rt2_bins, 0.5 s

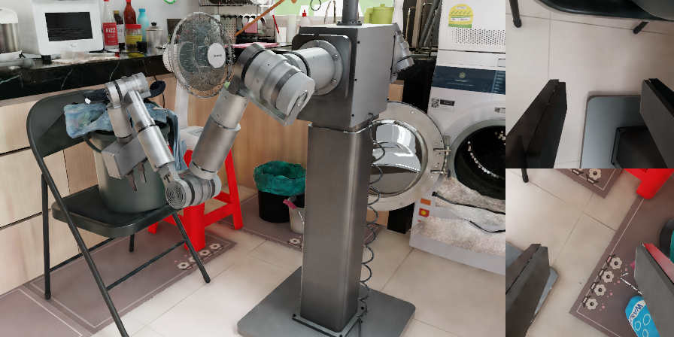R 422 -319 663, 29 21 -93, 50 -87 -4, 39. L 456 418 568, 11 -28 -95, 11 -95 29, 34. Camera -548 1217 1064, 55 -76 -34, -81 -59 0

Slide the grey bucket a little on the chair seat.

0 137 148 132 141 130 120 135 128 128 136 114 125 135 150
